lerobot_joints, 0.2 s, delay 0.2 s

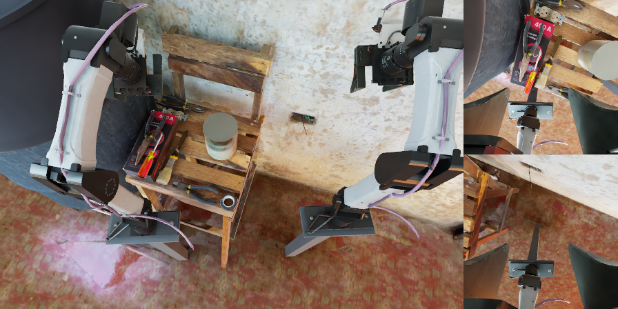R joints -10 86 111 -87 -6 -10, 281 -349 310, 48 2 -87, 3 -100 -1, 87. L joints -13 85 111 -88 -7 -12, 271 262 310, 47 2 -88, 2 -100 -2, 87. Camera -196 39 868, 45 -2 -89, -4 -100 0
{"right_j1.pos": -10.2, "right_j2.pos": 85.9, "right_j3.pos": 111.2, "right_j4.pos": -86.8, "right_j5.pos": -6.1, "right_j6.pos": -9.9, "right_grip.pos": 100, "left_j1.pos": -13.3, "left_j2.pos": 85.4, "left_j3.pos": 110.9, "left_j4.pos": -88.3, "left_j5.pos": -7.3, "left_j6.pos": -12.0, "left_grip.pos": 100}

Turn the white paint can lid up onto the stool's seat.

{"right_j1.pos": -5.9, "right_j2.pos": 84.4, "right_j3.pos": 99.3, "right_j4.pos": -80.8, "right_j5.pos": -13.2, "right_j6.pos": 5.2, "right_grip.pos": 100, "left_j1.pos": -15.8, "left_j2.pos": 83.9, "left_j3.pos": 99.3, "left_j4.pos": -85.0, "left_j5.pos": -7.5, "left_j6.pos": -31.0, "left_grip.pos": 100}
